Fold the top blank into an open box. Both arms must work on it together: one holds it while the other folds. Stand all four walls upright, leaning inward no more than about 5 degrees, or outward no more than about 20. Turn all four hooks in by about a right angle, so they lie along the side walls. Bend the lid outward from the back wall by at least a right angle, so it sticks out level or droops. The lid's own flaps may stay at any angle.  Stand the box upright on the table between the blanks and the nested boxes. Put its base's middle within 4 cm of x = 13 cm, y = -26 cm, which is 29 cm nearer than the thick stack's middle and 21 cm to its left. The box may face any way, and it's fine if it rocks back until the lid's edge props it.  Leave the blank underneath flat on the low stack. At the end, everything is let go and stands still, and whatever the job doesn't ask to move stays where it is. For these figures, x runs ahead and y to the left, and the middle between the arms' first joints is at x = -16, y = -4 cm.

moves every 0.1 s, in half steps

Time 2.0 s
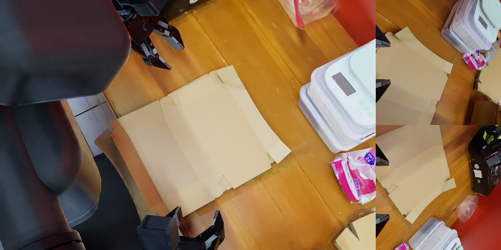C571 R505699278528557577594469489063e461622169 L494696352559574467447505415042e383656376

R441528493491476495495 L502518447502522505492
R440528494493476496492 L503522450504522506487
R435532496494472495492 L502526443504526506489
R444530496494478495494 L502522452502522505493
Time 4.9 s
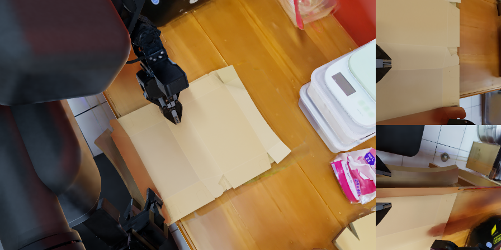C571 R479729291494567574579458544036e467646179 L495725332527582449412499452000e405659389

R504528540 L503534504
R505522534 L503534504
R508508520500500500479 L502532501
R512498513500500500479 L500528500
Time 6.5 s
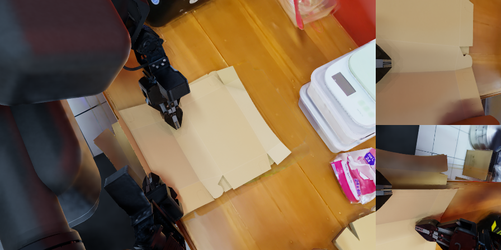C571 R483720299484572568584473548002e468653184 L494733333526581447413496451000e405660387

R517468515495498509499 L482456549486492511500
R517464520495496511499 L475456554483492512500
R516474517 L481476542492494507500
R517472520499498506499 L479482541492494507514
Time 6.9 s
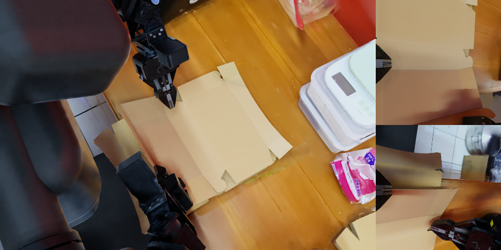C571 R485715301478573564584480551002e470657187 L490726341523577440416485448001e400654392

R515470519495496511499 L468478546483492512507
R520470522497496505499 L473484554488492510505
R521470524498496508499 L468486554490492511510
R520468523495496511499 L462480553484492514512
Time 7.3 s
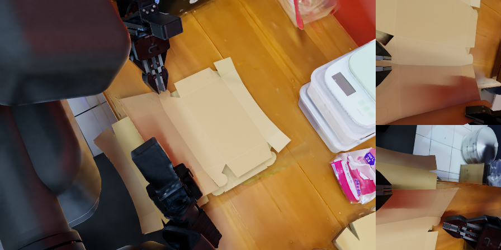C571 R488711304470574560583490554002e473661192 L484722350521571433420473446012e396648395

R523468525497496505499 L468486554487492512509
R521468529502494501499e535522529 L468492551488490510515
R520470528 L462494548485490512514
R517472524501496498499 L466498545487490512509
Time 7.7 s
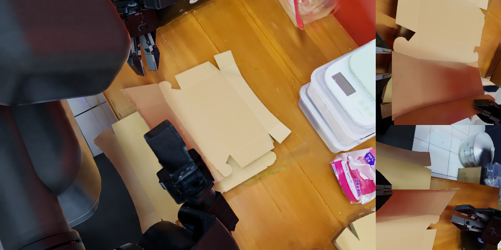C571 R491706308466574558582492557002e479666198 L478720360520566427427461444029e392643397

R517472524501494498499 L478510527487490509512
R518474522501494498499 L483518512487492509510
R518478522 L488520505487492509507
R512486515501498498499 L495512502491494504500
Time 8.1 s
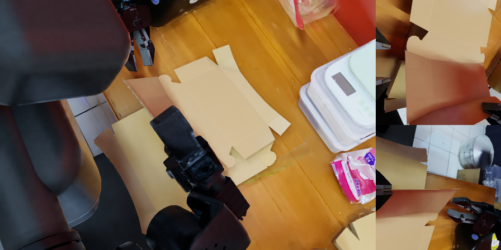C571 R494701312465574557579491560002e483668203 L475723363521561423432452444039e392644396

R510490512502496501499 L497510501494494504500
R508492511 L498508499494496504500
R511492510 L496508498494496504500
R507492508501498498499 L499506497494496504500
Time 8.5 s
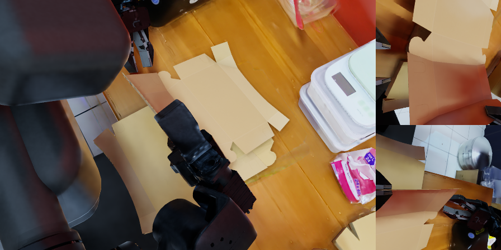C571 R495699314463574557578491562002e485669206 L474725363522558422435449444039e392646395

R507494508 L499506497494498504500
R507494508 L498506499496498503500
R507492508 L500504500496496503500
R504496504
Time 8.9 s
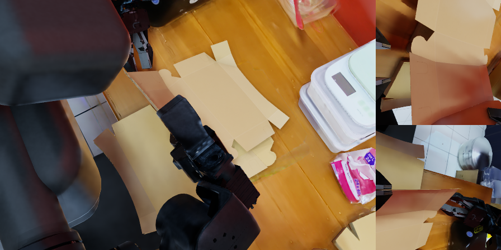C571 R496698315463574557578491562002e486670207 L474726362522556421437446444039e392647394

hold
hold
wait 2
L512500486500502500500
L522502473499504502500
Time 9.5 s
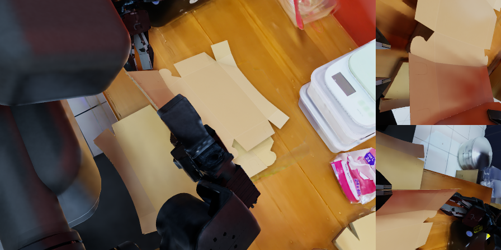C571 R496698316463574557578491562002e486670207 L475726362522556421438445444039e393648394

L531500464
L532498467498504499500
L522486487
L513474505
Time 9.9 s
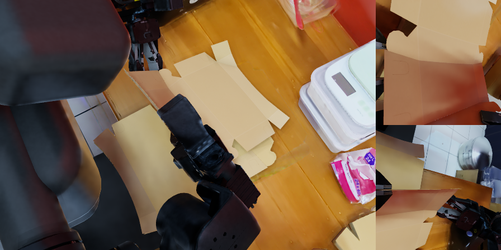C571 R496698316463574557578491562002e486670207 L480725356520555419437444446039e397652393

L514466512
L518464509
L526464502
L530466495
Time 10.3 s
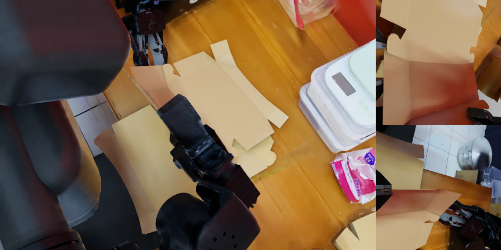C571 R496698316463574557578491562002e486670207 L483719358520556420438444445040e398650394

L533474488
L533480479
L527488478
L522492480
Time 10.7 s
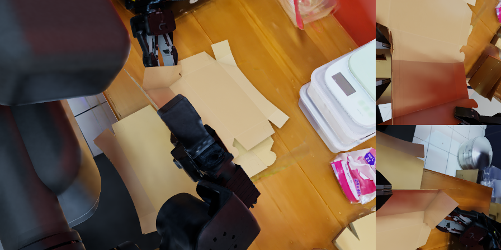C571 R496698316464574557578491562002e486670207 L489716355520556419437444446040e401652394

L513498493
L506498496
L478494513502502496493
L451488527503502495493
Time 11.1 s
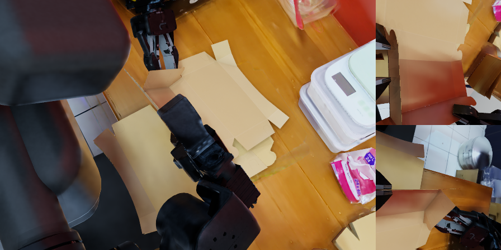C571 R496698316464574557578491562002e486670207 L487714356521555419435446446036e400651394

L443490534504502497495
L438486516504502497487
L432476502504502496488
L434478498504502497491
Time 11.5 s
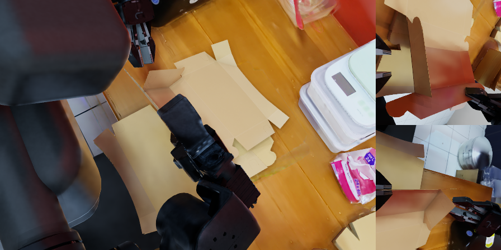C571 R496698316464574557578491562002e486670207 L476710359522556420433450446023e389640397

L434478493504502497486
L432474488504502496487
L436476485502502496491
L446478466502502496489
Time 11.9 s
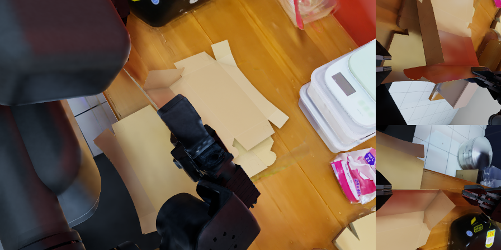C571 R496698316464574557578491562002e486670207 L465705356524557422430454445006e380629397

L456476449503502495491
L471478456
L507494463501500498500
L541506463504500496500
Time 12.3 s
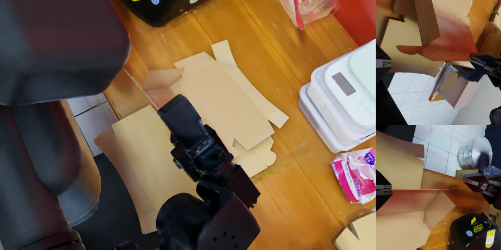C571 R496698316463574557578491562002e486670207 L461703349525558422430456444000e374627393

L547500486
L543494517
L542494528
L540494518
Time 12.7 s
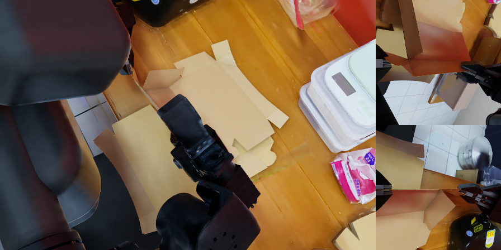C571 R496698316463574557578491562002e486670207 L470702349525558423429457445000e381631397

L528494507
L523496503
L521496497
L521494497
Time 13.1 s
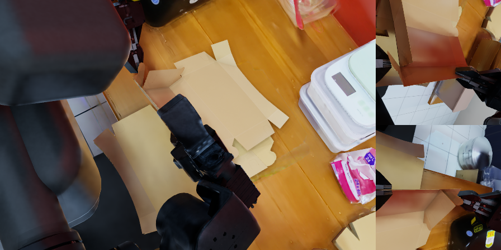C571 R496698316463574557578491562002e486670207 L475701350525558423428458445000e385634399

L517494497
L513496496
L512498495
L512498495
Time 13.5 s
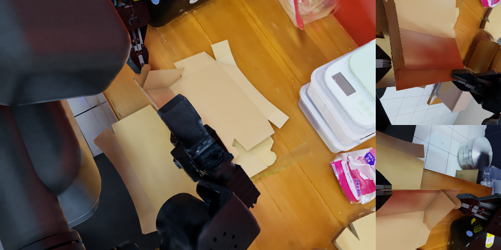C571 R496698316463574557578491562002e486670207 L477701349525558423428458445000e387635399

L512496495
L509496496
L507498495
L504498496
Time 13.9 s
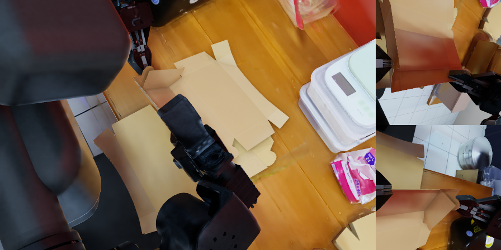C571 R496698316463574557578491562002e486670207 L479700348525558423428458445000e388637399

hold
hold
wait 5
L484478505508502497514
L470456511517502493507
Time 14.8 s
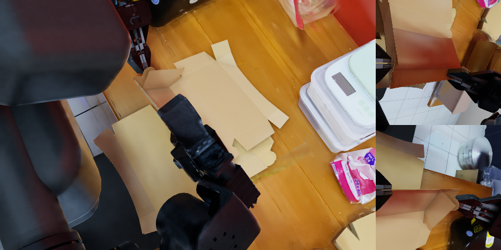C571 R496698316463574557578491562002e486670207 L478697349526561425427461443005e386634399

L470448494529504488516
L472450470536504487511
L490460448536506487521
L510474440535504484514
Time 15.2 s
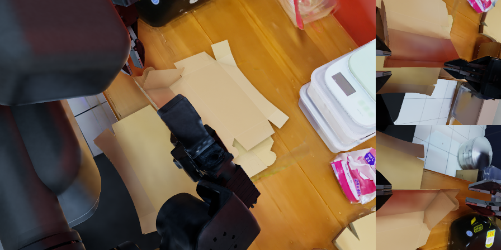C571 R496698316463574557578491562002e486670207 L476689343532575442424484437025e383628400

L524492438535508484508
L532504438535508484500
L543524446535508484500e604624485
L550532436530508481500e617628472
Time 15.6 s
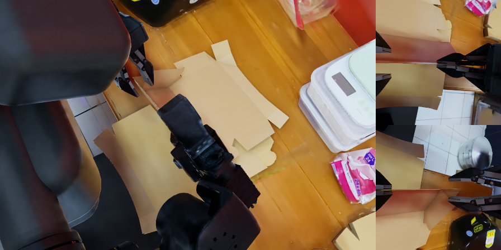C571 R496698316463574557578491562002e486670207 L479692336537582457423501436029e395638402

L538522452518508487500e587578483
L526524457505508494500e562542489
L527534473
L514526485501500503471
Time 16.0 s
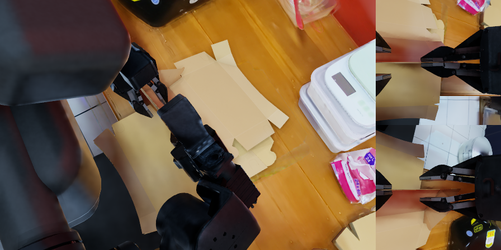C571 R496698316463574557578491562002e486670207 L486698328540583462421510439024e408650399

L504510493499500502471
L503500499500500500481
hold
hold
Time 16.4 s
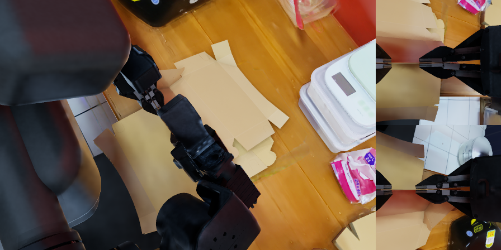C571 R496698316463574557578491562002e486670207 L487699328540583462421510439002e410651398

hold
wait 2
R500500500500498500524
R500500500500498500524
R500500500498500499518
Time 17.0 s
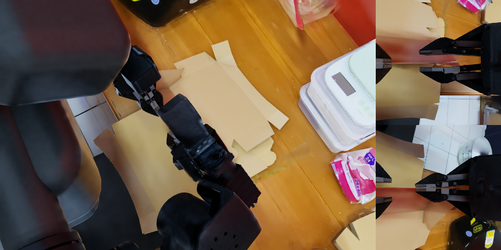C571 R496698316463574557578491562022e487670208 L486699327540584462421510439002e410651398

R500500500497500501505
hold
hold
hold
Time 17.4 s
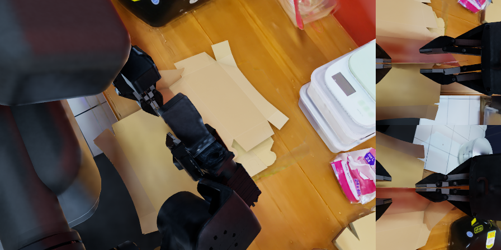C571 R496698316463574556578491563024e487670207 L486699327540584462421510439002e410651398

R511484479
R526468457
R536460446
R540472442 Le507486513
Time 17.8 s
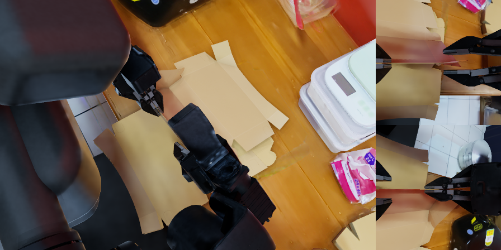C571 R500693309462574556577492563024e488667203 L486699327540584462421510439002e410651398

R544484439499502502500 Le508484515
R545494438 L504500506
R550514449490504511500 L499500502
R556532456485506521500
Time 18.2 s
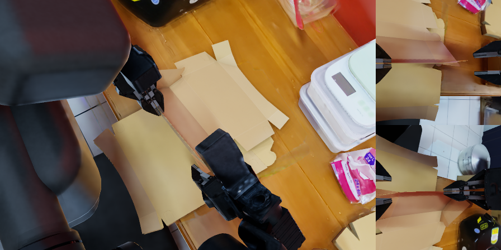C571 R509692297458573554578499562024e489663196 L487699327540584462421510439002e411649400

R554530469487506521500
R549538491488506519507e544498515
R545552509486506522507e554504530 Le511482514
R543554513486506520505 Le512480517
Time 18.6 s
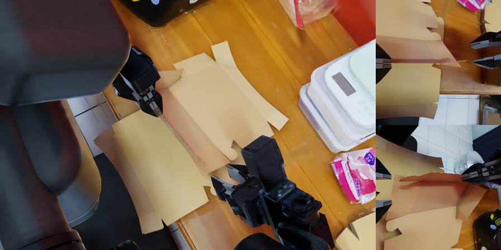C571 R518701296449570549579517558030e497663200 L486699327540584462421510439002e412648401

R543552517486506520506 L504500504
R541554521486506522505
R538550522487506521500e552502544 L497500496
R525550517490504520506e546496537
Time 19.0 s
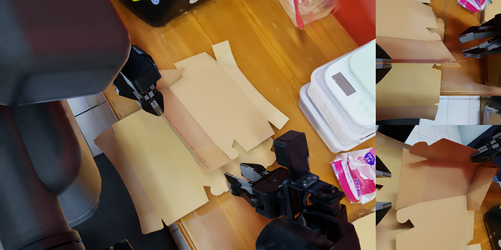C571 R524712299440566545577535553035e504665209 L487699327540584462421510439002e413647402

R520550510487504516505 Le511482514
R512544508490504515500 Le511482514
R506534510493502514500 L504500504
R504522504495502509500
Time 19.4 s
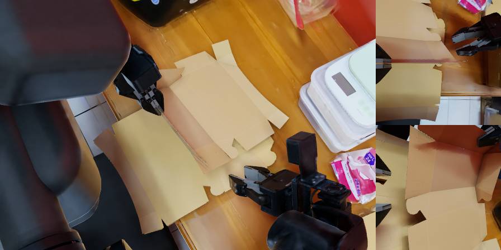C571 R527720300434562543575545549039e509666215 L487699328540584462421510439002e414645403

R498516504497502505500e518492505
R493514501497500505500e519490498 Le507484513
R494518495493500505500 Le509482513
R494514499496500504500 L502502505
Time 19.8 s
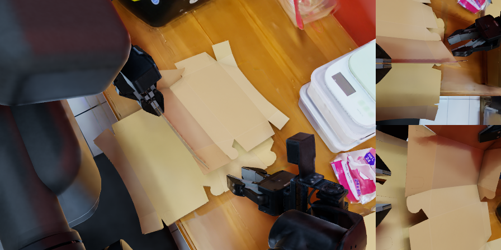C571 R525723300432561542573550547039e511665216 L487699327540584462421510439002e415644404

R493512501498500504500
R496510500498500504500
R494508499497502505500
R493508501e512494499
